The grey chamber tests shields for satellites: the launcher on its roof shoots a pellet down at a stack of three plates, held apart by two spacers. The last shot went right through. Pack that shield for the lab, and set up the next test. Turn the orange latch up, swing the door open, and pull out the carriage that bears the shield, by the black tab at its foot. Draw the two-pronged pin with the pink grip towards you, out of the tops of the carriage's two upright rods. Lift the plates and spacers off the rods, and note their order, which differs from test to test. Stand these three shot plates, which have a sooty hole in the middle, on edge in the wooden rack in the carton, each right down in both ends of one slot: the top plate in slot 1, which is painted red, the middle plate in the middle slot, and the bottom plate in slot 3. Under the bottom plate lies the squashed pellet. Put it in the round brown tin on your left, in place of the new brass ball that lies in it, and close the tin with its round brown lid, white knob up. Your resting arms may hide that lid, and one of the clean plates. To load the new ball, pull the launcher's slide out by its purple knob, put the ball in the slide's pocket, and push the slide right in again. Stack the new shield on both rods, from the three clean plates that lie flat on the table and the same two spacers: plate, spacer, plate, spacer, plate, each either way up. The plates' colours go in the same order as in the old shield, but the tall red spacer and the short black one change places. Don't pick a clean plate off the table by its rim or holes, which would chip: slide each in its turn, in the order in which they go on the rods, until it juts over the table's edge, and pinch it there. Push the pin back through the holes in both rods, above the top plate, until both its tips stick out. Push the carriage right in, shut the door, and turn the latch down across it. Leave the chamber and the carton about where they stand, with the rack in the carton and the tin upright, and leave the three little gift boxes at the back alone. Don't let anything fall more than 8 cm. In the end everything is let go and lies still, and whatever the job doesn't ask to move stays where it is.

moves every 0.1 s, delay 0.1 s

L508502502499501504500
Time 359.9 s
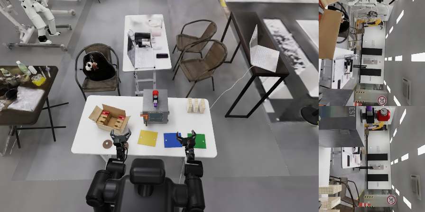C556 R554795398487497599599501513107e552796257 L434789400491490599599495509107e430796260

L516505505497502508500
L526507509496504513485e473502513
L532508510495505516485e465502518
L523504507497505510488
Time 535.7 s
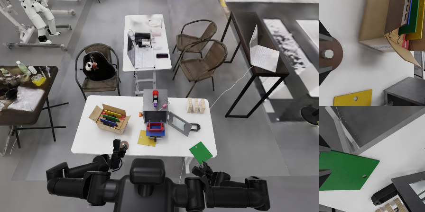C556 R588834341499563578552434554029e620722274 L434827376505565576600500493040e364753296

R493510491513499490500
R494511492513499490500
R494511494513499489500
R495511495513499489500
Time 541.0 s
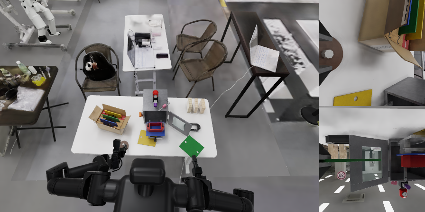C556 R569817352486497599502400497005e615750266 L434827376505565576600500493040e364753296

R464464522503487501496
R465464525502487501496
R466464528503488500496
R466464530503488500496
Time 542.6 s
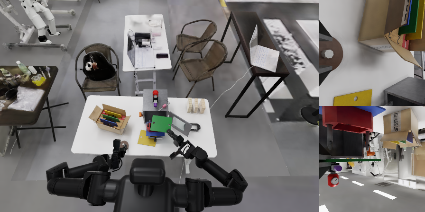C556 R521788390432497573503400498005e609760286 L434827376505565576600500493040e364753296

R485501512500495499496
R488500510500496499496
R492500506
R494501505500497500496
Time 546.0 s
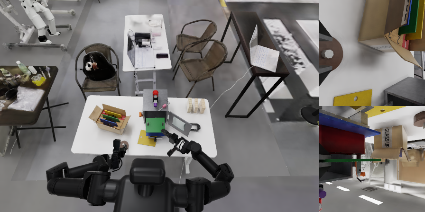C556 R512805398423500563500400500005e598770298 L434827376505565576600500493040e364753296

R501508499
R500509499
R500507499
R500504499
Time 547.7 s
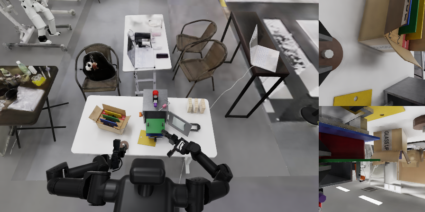C556 R512808397423500563500400500015e597771298 L434827376505565576600500493040e364753296

R515502479497502502500
R514501481495504505500
R517502486492507508500
R521504489490510510500
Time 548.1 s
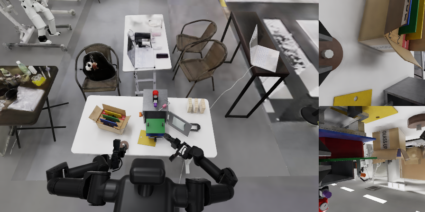C556 R518808389425499567506400505015e602769291 L434827376505565576600500493040e364753296

R526505494490511511500
R528506496489510511500
R531506500489510510508
R532506502490510510508
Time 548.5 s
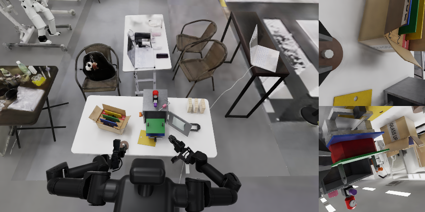C556 R528810387437498578524405517016e605767284 L434827376505565576600500493040e364753296

R532506502490510511509
R533507502489511511506
R534507503489511510508
R533507503490510510505
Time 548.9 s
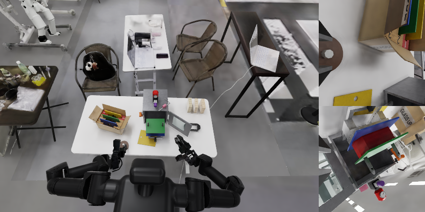C556 R542813388450501587544414526027e607765280 L434827376505565576600500493040e364753296

R533506503490510511507e503497489
R533507504490510510505e503497489
R533507504490511510507
R533507505490511511505
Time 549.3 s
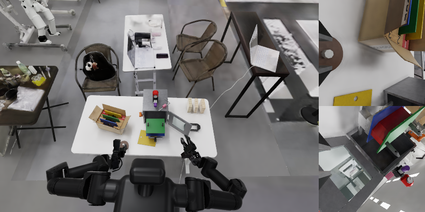C556 R556815389463507593561427530034e608763277 L434827376505565576600500493040e364753296

R531507506490510511507
R530507508490510510505
R529506509490510510507
R529506510490510511505
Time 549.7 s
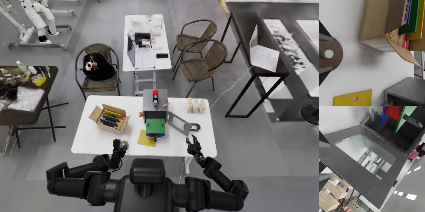C556 R569819392476516596577443528042e610761275 L434827376505565576600500493040e364753296

R527506512490510511507
R526506514490511510505
R523505517491511510500
R520503519491510510500
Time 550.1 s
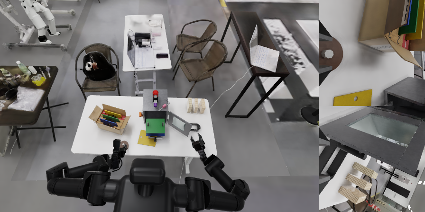C556 R580822396488528595590462522048e610761276 L434827376505565576600500493040e364753296

R518504521491511511500
R517503524491511511500
R514503524491510511500
R512501523493509509500
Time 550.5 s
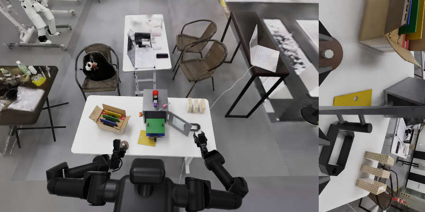C556 R588826404497541591597480512049e608763280 L434827376505565576600500493040e364753296

R507500517496506506500e492510509
R505501514496505506500e492510508
R505503512495506506500
R505501512497505505500
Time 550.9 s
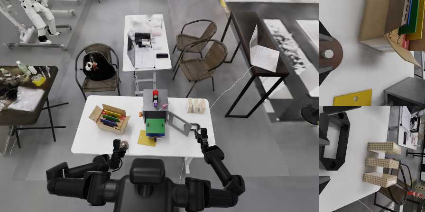C556 R591828410502548588600491503049e606766284 L434827376505565576600500493040e364753296

R503500511498504504500
R503501508497503503500
R502500507498503503500
R503500507498504503500
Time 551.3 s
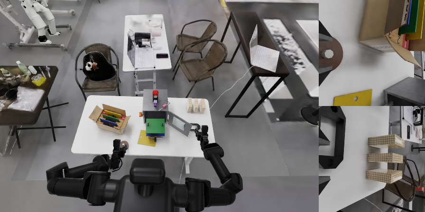C556 R593829413504552585600496498049e604768287 L434827376505565576600500493040e364753296

R502502507497504504500
R502500507498502503500
R501498504
R500499502
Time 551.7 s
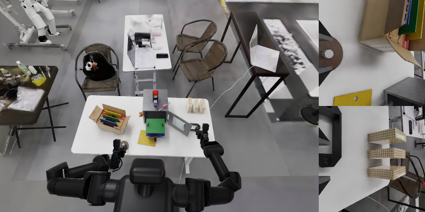C556 R594830415505555583600500494049e602769290 L434827376505565576600500493040e364753296

hold
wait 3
R500505506
R500512513
R499515515
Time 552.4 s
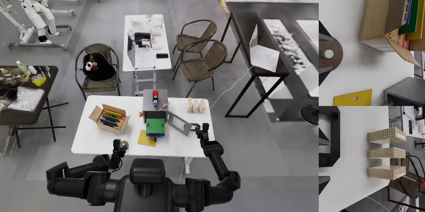C556 R594831417505555583600500494049e601770291 L434827376505565576600500493040e364753296

R500514516
R501513516
R501512515
R500506509
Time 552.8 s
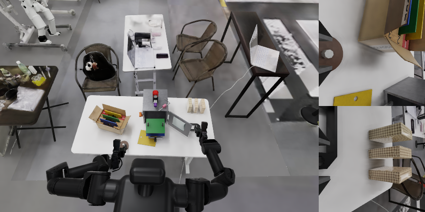C556 R594837423504555583600501494049e596773297 L434827376505565576600500493040e364753296

R500501504501501500460
R501499501501501500460
R500500500500500500463
R501500500500500500474
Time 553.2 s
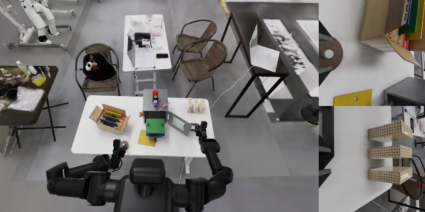C556 R594838425505554584600501494027e594774300 L434827376505565576600500493040e364753296

R501500500500500500474
R501500500500500500474
R501493500
R500485500
R500479501
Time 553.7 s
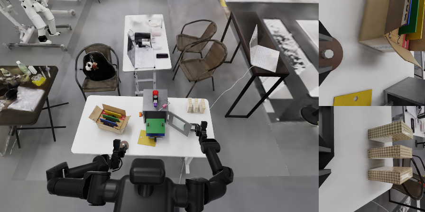C556 R594837425505555583600501494027e595773299 L434827376505565576600500493040e364753296

R500480501
R501488500
R500495500
hold
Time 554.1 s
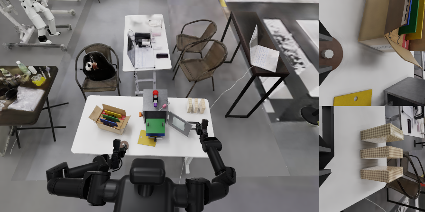C556 R594831425505555584600501494027e597771298 L434827376505565576600500493040e364753296

hold
hold
R497490504
R495480508500501501490
R491467513
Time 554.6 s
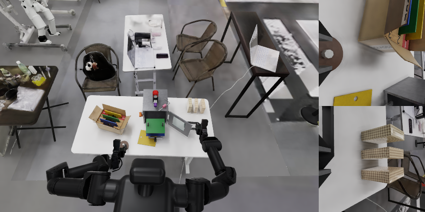C556 R593830425505556583600501493027e598770298 L434827376505565576600500493040e364753296

R489462514501501502490
R485454516
R482448517501500502490
R478444516501500503490
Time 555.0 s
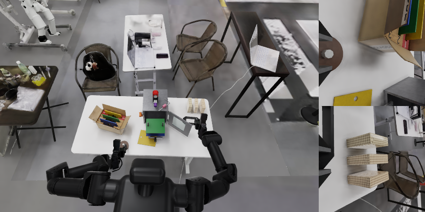C556 R588815430505556582600503492027e598767302 L434827376505565576600500493040e364753296

R477445514501500503490
R472447511
R470448509502500502490e488499518
R464452505e485502518
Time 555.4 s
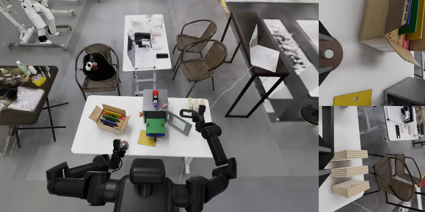C556 R579795434504557582599506491027e597764309 L434827376505565576600500493040e364753296

R460455501501499503490
R462466497
R466475494
R467483491501498500490
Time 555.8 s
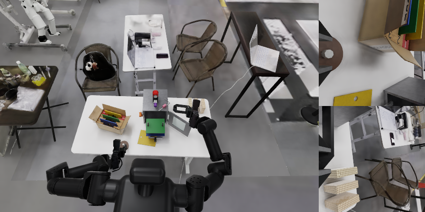C556 R564780434503557582599509491027e592765315 L434827376505565576600500493040e364753296

R479489496
R480493494
R472495488501499499490
R463496485501497499490
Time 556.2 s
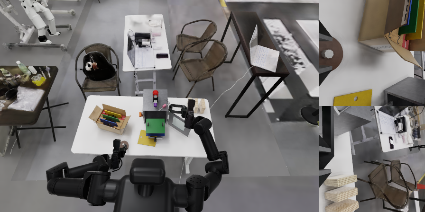C556 R554776431502556583599508492027e589766316 L434827376505565576600500493040e364753296

R477498491
R478500491
R473502487500499499490
R463504483500497499490
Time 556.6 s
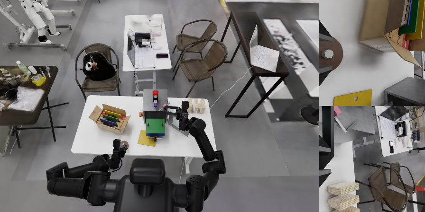C556 R544775427502555583600506494027e586769317 L434827376505565576600500493040e364753296

R477502490
R477503490500498500490
R473505487500499499490
R465508484500497499490
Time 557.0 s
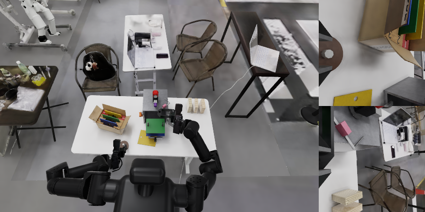C556 R534776422501555583600505496027e581772317 L434827376505565576600500493040e364753296

R478505490
R481506491500499499490e486510497
R480508491e484512497
R476510489500498500490
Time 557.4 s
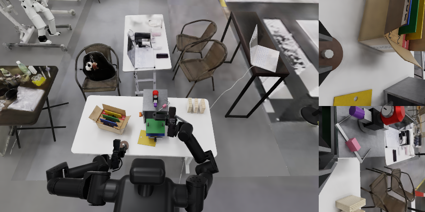C556 R524779418500555583600503498027e576776317 L434827376505565576600500493040e364753296

R483508491
R486506493500499499490
R488505495
R491505497501499500490
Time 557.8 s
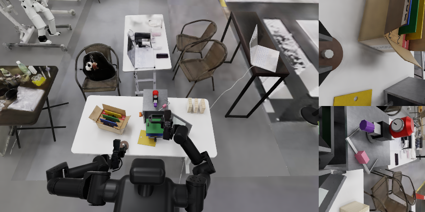C556 R517782415500555583600501499027e572779316 L434827376505565576600500493040e364753296

R493505497
R493505496500499499490
R493504497
R493504497
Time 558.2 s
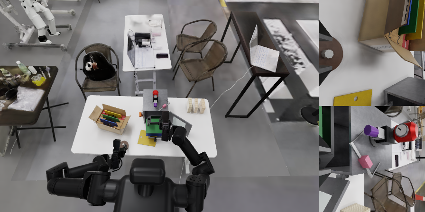C556 R515784414499555584600501500027e571780315 L434827376505565576600500493040e364753296

R494504498
R496502499
R498500499
hold
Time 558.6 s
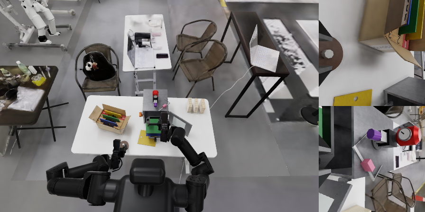C556 R513786413499555584600500501027e571780315 L434827376505565576600500493040e364753296

hold
R499505500
R499510501
R500514500
R500514500
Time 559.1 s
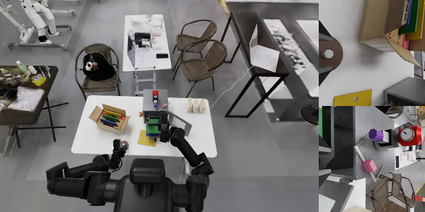C556 R513788413499555584600501501027e571781314 L434827376505565576600500493040e364753296

R500516499
R500518499
R500519499
R500516499
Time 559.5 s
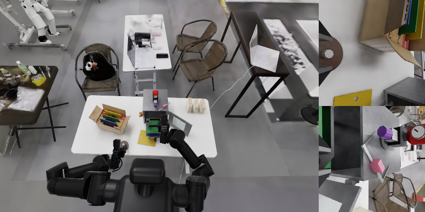C556 R513794413499554584600501501027e571782312 L434827376505565576600500493040e364753296

R500513499
R500510500
R500509500
R500508500
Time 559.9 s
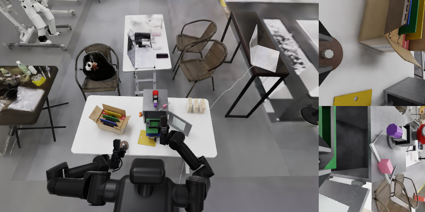C556 R513799413499555584600501501027e571783310 L434827376505565576600500493040e364753296

R500509499
R500508500
R500506500
R501503500
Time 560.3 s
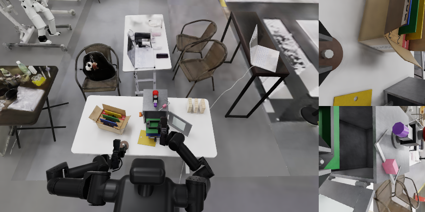C556 R513802413499555584600501501027e572784309 L434827376505565576600500493040e364753296

hold
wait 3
R500500500500499500519 L504496502498504500500
R500500500500499500519 L509492504496508500500
R500500500500500500516 L514487512496513501500
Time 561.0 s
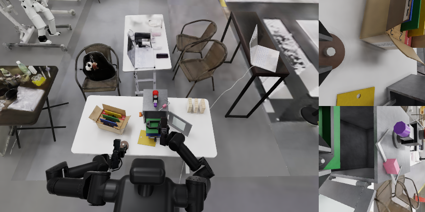C556 R513802413499555584600501501034e572784309 L436826376509568573599500489040e364752297

R499500500500500500505 L519488515495517501500
L521491518495517501500
L522495520494517501500
L524499521494517500495
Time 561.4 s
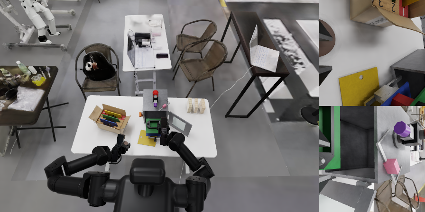C556 R513802413499555584600501501044e572784309 L444825379524575562594499465040e365751302

L524501523495516500495
R500493495 L525504521494517500494
R500486489 L525505521494517500500
R501482486 L524506521495517501500
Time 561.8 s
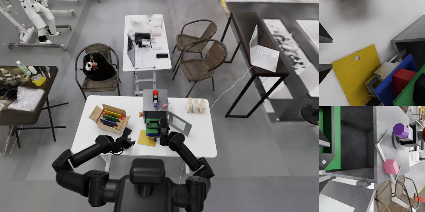C556 R513800412499555584600501501044e572784309 L455827386538581545581494442034e372756313

R502482484 L525507519494517501500
R502484486 L524507518494516501500
R502487489 L521506517495514501500
R502491493 L514504512496510500500
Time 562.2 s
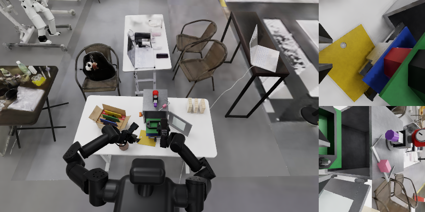C556 R513793406499555584600501501044e573784308 L465830392546584527564489424033e382759325

R501496497 L511504510497509500500
L510506508497509501500
L510505506497507501500
L507504506498506501500
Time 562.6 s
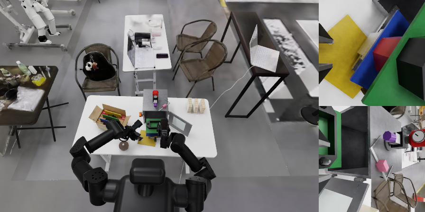C556 R513791405499555584600501501044e573784307 L470832395549586516553485417033e389759333

Re495504497 L506504505498505501500
Re495504497 L504502503
L504502503499503500500
L504504503498505500500
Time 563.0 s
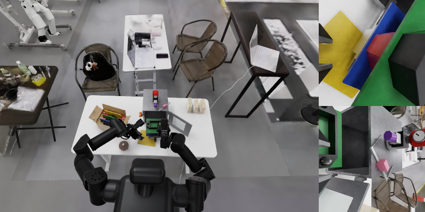C556 R513792405499555584600501501044e572785307 L472834397549586511548483414033e393758336

L505504503498506500500
L504503503499504500500
L502502502
hold
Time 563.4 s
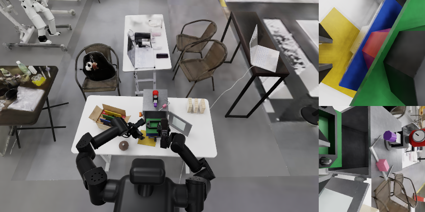C556 R513792405499555584600501501044e572785307 L473835398550587506543481412033e396757339

hold
hold
L500506500
L500512501
L500514499
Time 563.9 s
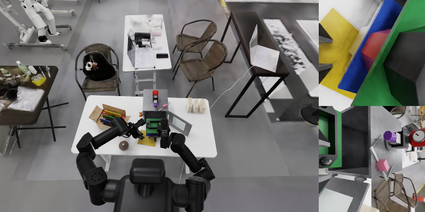C556 R513792405499555584600501501044e572785307 L474837398550586506543481412033e396758339

L500513498
L500508496
L499504493
L498502487
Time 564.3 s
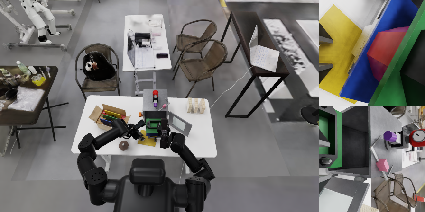C556 R513792405499555584600501501044e572785307 L474840398550586506543481411033e397759338

L495501482
L495501476
L495501474
L495501472
